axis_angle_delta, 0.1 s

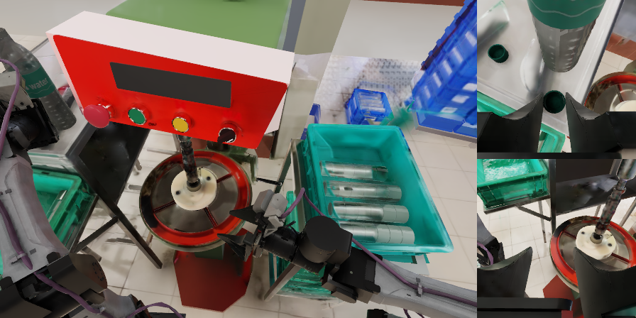R 172 83 319, 41 91 -1, 91 -41 0, 55. L 374 549 379, 84 33 -43, 37 -93 1, 29. Camera -48 70 805, 64 -1 -77, 2 -100 3

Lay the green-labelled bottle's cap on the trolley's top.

right position: 0.0 0.0 0.0; gripper: 5.6
left position: 0.2 0.2 -1.5; rotation: 0.04 0.83 0.55 1.1; gripper: 0.0
